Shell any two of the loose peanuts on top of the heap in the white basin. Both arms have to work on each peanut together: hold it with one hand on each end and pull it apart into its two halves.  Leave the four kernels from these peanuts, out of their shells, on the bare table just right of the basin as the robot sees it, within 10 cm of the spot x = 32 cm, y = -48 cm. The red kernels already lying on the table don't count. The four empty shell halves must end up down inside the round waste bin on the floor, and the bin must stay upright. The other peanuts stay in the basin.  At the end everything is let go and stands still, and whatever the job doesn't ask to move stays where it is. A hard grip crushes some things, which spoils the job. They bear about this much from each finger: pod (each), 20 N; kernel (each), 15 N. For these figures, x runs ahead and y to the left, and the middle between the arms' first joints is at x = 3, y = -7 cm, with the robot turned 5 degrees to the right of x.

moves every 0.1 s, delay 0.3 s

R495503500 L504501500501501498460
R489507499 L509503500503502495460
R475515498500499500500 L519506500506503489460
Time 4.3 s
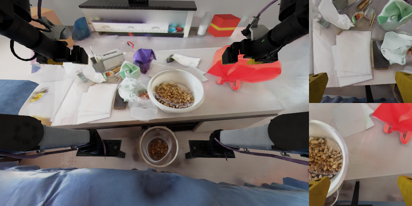C557 R579562337503589545600497500095 L413567338495587550600503504095

R465519496500499500500 L529506500510505484472
R452524495502499500500 L541505501516507477482
R445528496503501500500 L550504503520508472500
R439534497503502501500 L558504506522510467500
R438535499503505501500 L563501509524511464500
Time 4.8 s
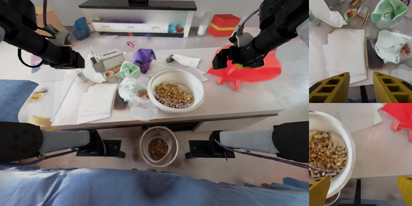C557 R570569337500591542600497506095 L418571336505586551600493502030

R440534502504507501500 L565499511526512462500
R440533503505507502500 L565496511527511461500
R449530505505508502500 L563491511528511461500
R456527506504508502500 L560485511528510462500
R470518507504508502500 L551479512526509466500
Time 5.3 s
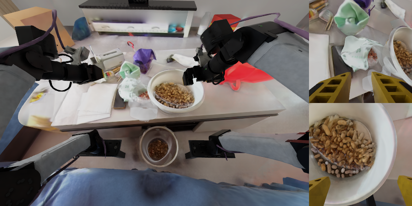C557 R542584332497592539599497515095 L441581334540566564589457488028

R479511507504507501500 L542473511525507470500
R491506505504506501500 L529467511522504476500
R497503504503505500500 L521467508520503481500
R501502502502504499500 L511468507516501487500
R502501501501502499500 L505474505512500492500
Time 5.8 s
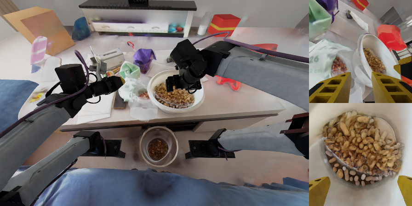C557 R526594332497591540599498512095 L462587335567531567564430469028

R502502501 L501479503509499495500
R501502501 L501485501507500497500
R501502500 L501489501505500498500
R501502500 L500492500505500499500
R501502500 L500494500504500499500
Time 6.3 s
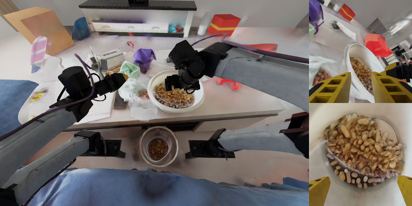C557 R525594333497591542600499510095 L466581337571515569554426460028

L500497500
L500498500
hold
hold
hold
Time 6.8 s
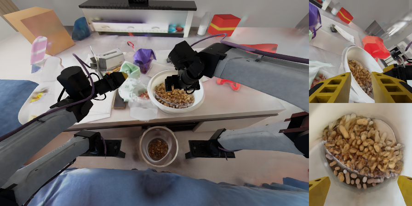C557 R525594333498591542600498509095 L466579337571511569553427457028

hold
R497501504500497500460
R495502509500494499460
R488504520499487499460
R482505529498480500473
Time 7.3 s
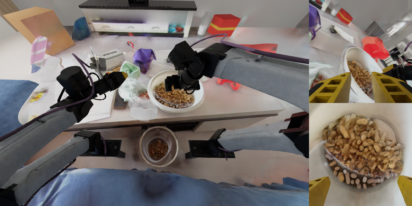C557 R525594333498591542600498509085 L466578337571510569553428456028

R475505540498473502483
R468504546499468503500
R465508544500467504500
R466513540501468504500
R473517529501475504500
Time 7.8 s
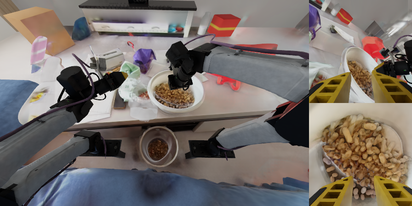C557 R522600342496593537596495526029 L466578337571510569553428456028

R478518523502481504500
R483515516503487505500
R486514512503492505500
R491513507502495504500
R494512505500497503500
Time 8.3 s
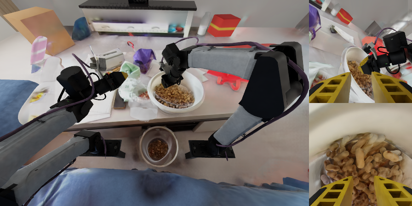C557 R513610354486594531585496552029 L466578337571510569553428456028

R495506504500497503500
R496502503500498503500
R497500501500498503500
R498500501499498503500
R498500500499498503500
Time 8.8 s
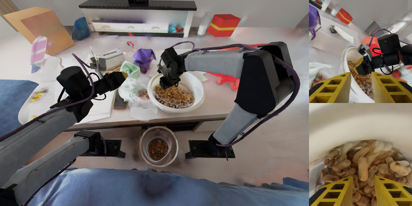C557 R511615356483593533583496556029 L466578337571510569553428456028

R498500500499498503500
hold
hold
hold
hold
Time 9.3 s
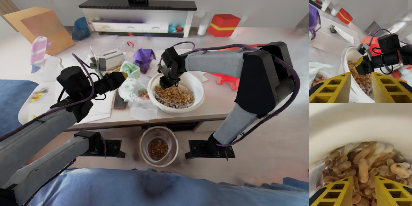C557 R511615356481593532583497556029 L466578337571510569553428456028

hold
hold
R501502500
R501504500
R501509500
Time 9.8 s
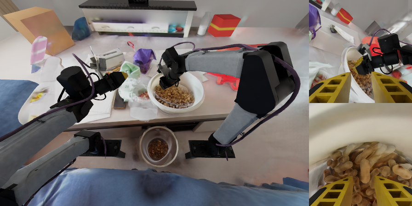C557 R510615356479593532582499557029 L466579337571511569553428456028

R501513501
R501514501
R501514502
R500509503
R499506503
R498502503
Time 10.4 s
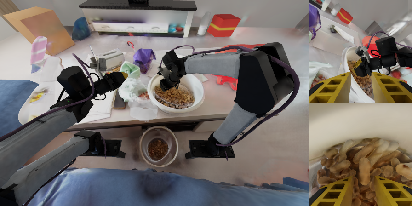C557 R511619355480593531582499557029 L466579337571511569553428456028

R499502502
R499502501
R500502500
R500502500
R500502500
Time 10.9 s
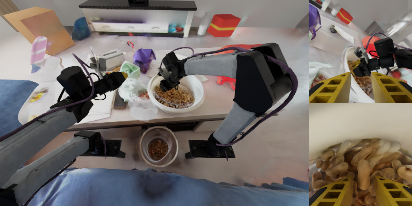C557 R511620356479592532582498557029 L466579337571511569553428456028

R500502500
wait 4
R500500500500501500495
R500500500500501500495
R500500500500501500493
R500500500500500500493
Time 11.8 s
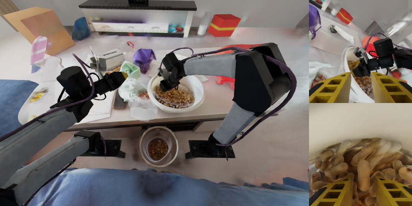C557 R511621356480593532582498557028 L466579337571511569553428456028

R500500500500500500494
hold
hold
hold
R500495500
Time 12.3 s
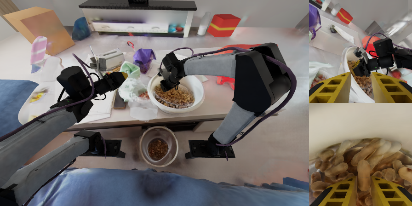C557 R511621356480593532582498557018 L466579337571511569553428456028

R500490499500499500500
R501479499500497500500 L506500500498502499500
R502467498500495500500 L512500500496503499500
R507452497501492500500 L525501501491507496500
R512441495502489501500 L535500504487510493500
R524439490502485501500 L551496507482514490500
R533442486501482501500 L562492509480517487500
R546454481500478501500 L572487509479519484500
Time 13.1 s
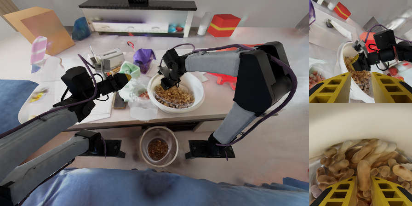C557 R511618356480594529580498559018 L470580335575513565551426456028

R553463477499474500500 L576483509478520481500
R559470474499471500500 L579482508476521479500
R560472472500468501500 L581481507475522479500
R559473472501466502500 L579480506478521480500
R558473471502465503500 L577480505480520481500
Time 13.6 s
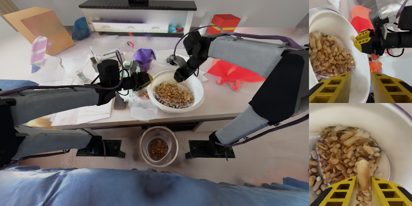C557 R530600355474593526569499573018 L499586336591522536532408476028

R554473471502465503500 L572482504484516484500
R551476471501465503500 L568485504487512487500
R540483472498468504500 L564487505492507490500
R532488473497471504500 L562489507496504493500
R517489475497477505500 L559493510498501495500
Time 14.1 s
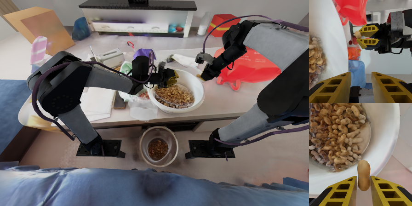C557 R560592350469593520545496589018 L530586338599512508512401499028

R508488478497482505500 L556498512498499497500
R498489482498487505500 L548503513497498499500
R494491486498491505500 L541508512497497501500
R492493488497495505500 L529509511496497502500
R493493490497497504500 L521508510497497502500
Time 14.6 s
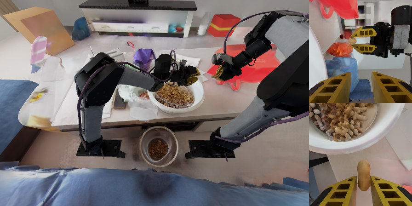C557 R574589346466593511521496598018 L555582339600503499503400501028

R493493491497498504500 L512507509497498501500
R493493492497499504500 L507506508498498501500
R494494493498499504500 L505506506498498501500
R495496495498500503500 L504505506
R497498496 L504504505
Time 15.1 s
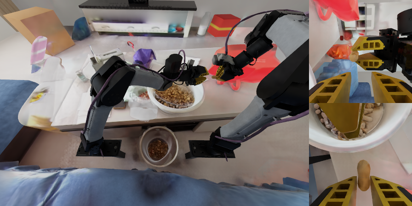C557 R574589344464593509515497599018 L564583340600504501504400502028

R499499498 L504503505
L503503504
L502503502
L501502501
hold
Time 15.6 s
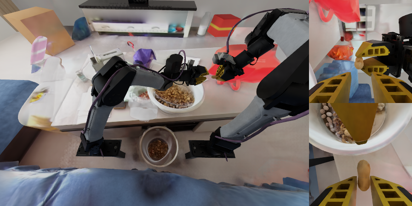C557 R573587343461592507515498599018 L565584341600505502505400502028

hold
hold
hold
hold
L502500499
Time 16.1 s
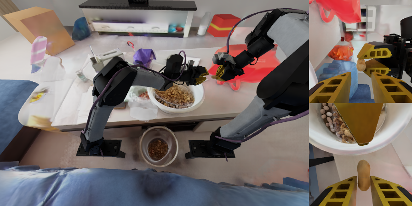C557 R573587343461592507515498599018 L566584342600505502505400504028

L505500499
L511500498
L515501497
L517502496
L517503496
L515503498
L512503500
L507503501
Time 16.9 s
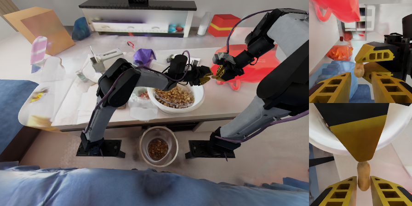C557 R573587343461592507515498599018 L571584341600504501504400503028

L503503501
L501503501
L501502501
hold
hold
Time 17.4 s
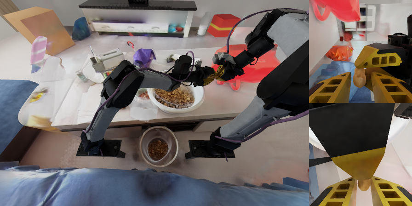C557 R573587343461592507515498599018 L575584340600505502505400503028

hold
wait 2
L500500500500501500495
L500500500500500500495
L500500500500500500493
L499500500500500500493
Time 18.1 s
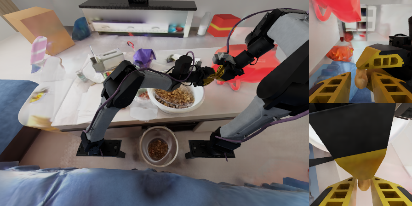C557 R573587343461592507515498599018 L575585340600505502505400504027

L499500500500500500493
L499500500500500500495
hold
hold
hold
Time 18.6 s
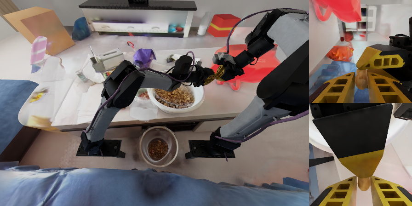C557 R573587343461592507515498599018 L575585340600505502505400504017

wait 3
R501500499
R502500499 L497499500
R504500498 L495500500
R509502499 L492499500
R514504500500501501500 L490499499
R527513504501504502500 L488498501499501500500
R536520508503506502500 L487494502499500499500
R544532513504509504500 L489482502500500496500
R549543519506510506500 L491474501501500494500
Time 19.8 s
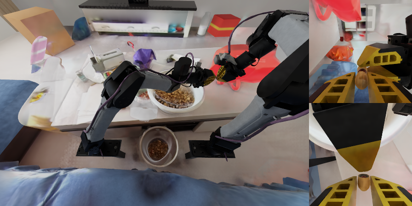C557 R574588342461592506516501599018 L575586339600504502504400503016

R550552525508512505500 L492469500502501492500
R549557529509513502500 L493466500502501491500
R537558528509513497500 L492466501502501491500
R529559527509514493500 L492467501502500492500
R519557523506514488500 L493469500504499493500
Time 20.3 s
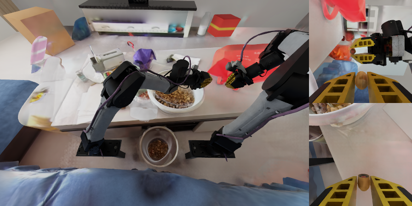C557 R594601342455589509534508594018 L573590340600506502506400507016

R516556523503515483500 L493470500505498493500
R516546522500513477500 L497469498511493496500
R515536523497510472500 L501469496518489499500
R516520523494507467500 L507469494528482504500
R517510520491505464500 L512473491536476509500
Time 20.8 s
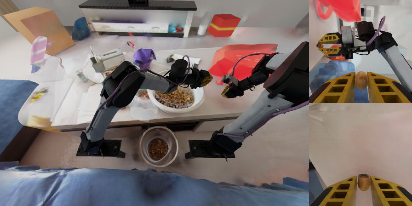C557 R599623342460591512550511586018 L572587340600502502501400507016

R517503516489505464500 L515479490541471514500
R518499515489504464500 L514485495544467517500
R518498514491504469500 L511488501545464518500
R516501511492504475500 L509484507547462518500
R514500507498504485500 L509480510548461518500
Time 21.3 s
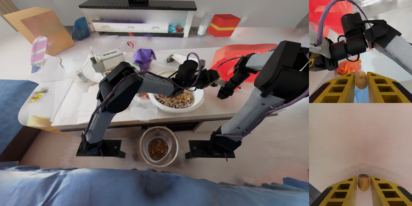C557 R598631345493600494556509583018 L578583335597504524511404474016

R513496508503504492500 L510488510547460519500
R511484510512504502500 L510500508546460521500
R510474513519505509500 L508506506545460522500
R512458515527507517500 L506511505542463523500
R510445517534508522500 L504513503540466522500
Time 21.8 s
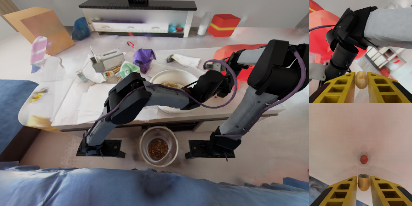C557 R600630345512598482559507580018 L586578332582497557540430440016

R506444520535506523500 L501526503532473521500
R501449520534504522500 L499540502526479520500
R496461520528500518500 L496555502516486516500
R495470520523499513500 L496563501509491512500
R496478520518497506500 L496563501501495510500
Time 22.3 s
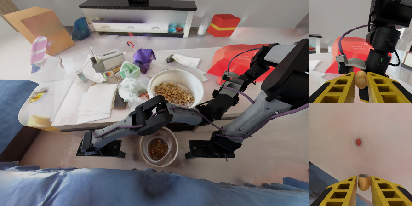C557 R606617343490599503570505571018 L593588332558479579575477438016

R499483519515497501500 L498559500495497508500
R502487517513497498500 L499548501487498510500
R504489516512498497500 L500546501480499514500
R506489516511498496500 L500543501473499519500
R506489516511498495500 L500529501470499521500
